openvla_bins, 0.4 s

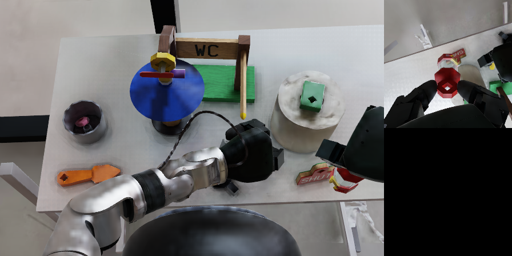R 229 48 603, 10 22 97, -96 -25 16, 28, tips -14 68 131, -15 104 129, -50 44 61. L 106 37 802, 5 -6 100, 100 9 -4, 29, tips 27 67 121, 31 103 127, 53 42 46. Camera 766, -3 -46 -89

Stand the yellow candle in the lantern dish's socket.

128 128 128 128 128 128 0 128 128 128 128 128 128 128 128 128 127 128 131 128 128 128 95 128 128 128 128 128 128 128 128 128
